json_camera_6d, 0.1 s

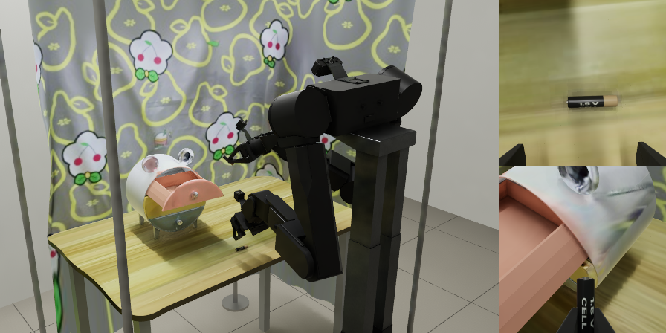R -63 -23 1861, -85 40 35, 28 -22 94, 9. L -16 216 1753, -29 67 68, 83 -18 53, 63. Camera 878, 0 -94 -34
{"right": {"position": [-0.063, -0.023, 1.861], "rotation": [-0.449, -0.891, -0.071, 0.281, -0.216, 0.935], "gripper": 0.009}, "left": {"position": [-0.016, 0.216, 1.753], "rotation": [-0.477, -0.720, 0.505, 0.831, -0.180, 0.527], "gripper": 0.063}}

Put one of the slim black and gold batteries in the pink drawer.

{"right": {"position": [-0.083, -0.032, 1.832], "rotation": [-0.436, -0.888, -0.144, 0.167, -0.237, 0.957], "gripper": 0.000}, "left": {"position": [-0.014, 0.228, 1.775], "rotation": [-0.488, -0.702, 0.519, 0.830, -0.190, 0.524], "gripper": 0.065}}
